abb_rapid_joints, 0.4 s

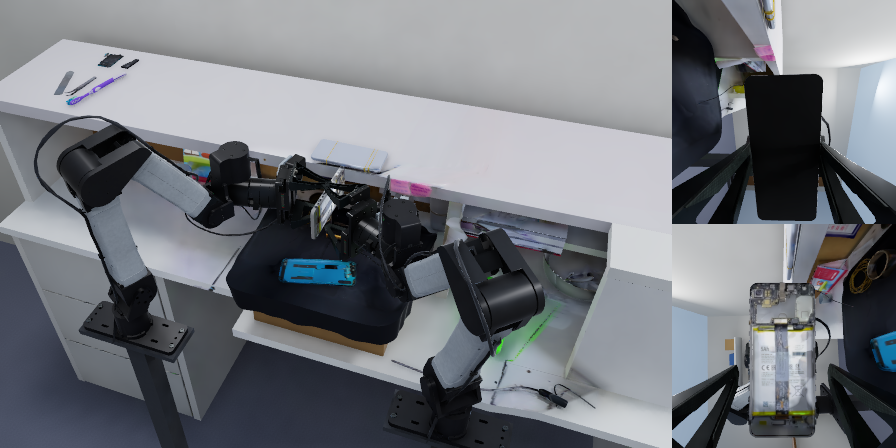R joints 42 75 23 51 -20 90, 245 -9 363, 46 89 -2, -2 -2 -100, 97. L joints -30 87 31 55 47 -91, 270 15 361, 23 -97 -1, 2 -1 100, 69. Camera -612 -325 1144, 70 25 -67, 34 -94 0
T_ROB_R: MoveAbsJ [42.1,75.3,23.3,50.8,-20.1,90.2], vmax, fine, tool0;
T_ROB_R: g_MoveTo 97.1;
T_ROB_L: MoveAbsJ [-29.8,86.5,30.7,55.0,46.9,-90.5], vmax, fine, tool0;
T_ROB_L: g_MoveTo 68.9;

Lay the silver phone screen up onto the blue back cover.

T_ROB_R: MoveAbsJ [36.6,66.4,17.5,45.7,-27.0,85.4], vmax, fine, tool0;
T_ROB_R: g_MoveTo 98.2;
T_ROB_L: MoveAbsJ [-26.1,80.0,31.3,35.8,55.4,-72.2], vmax, fine, tool0;
T_ROB_L: g_MoveTo 55.5;
